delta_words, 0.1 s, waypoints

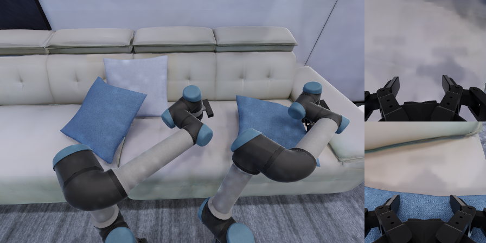R 718 737 735, 34 94 2, -12 6 -99, 80. L 81 691 696, 14 95 29, 25 25 -94, 70. Camera 850, 0 69 73, 100 0 0

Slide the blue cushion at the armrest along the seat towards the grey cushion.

R right 5 up 16 tipaway 5 ccw 1 tipleft 6 close 5 L right 25 away 24 cw 1 close 5
